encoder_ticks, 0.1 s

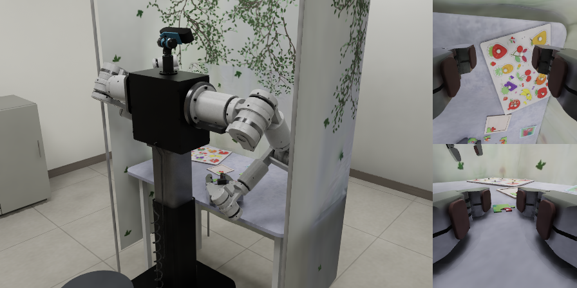R joints -49 94 100 96 122 110 128, 335 38 18, 65 76 -9, 76 -65 -4, 53. L joints 31 108 66 107 -136 135 -49, 442 434 117, 26 0 -97, 96 -3 26, 102. Camera -1083 -1141 869, 72 60 -34, 64 -77 0
1486,3114,3189,3142,3436,3305,3506,53,2402,3282,2796,3266,501,3589,1487,102

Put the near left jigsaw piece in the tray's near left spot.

1486,3114,3189,3142,3436,3305,3505,46,2402,3282,2796,3266,501,3589,1487,102
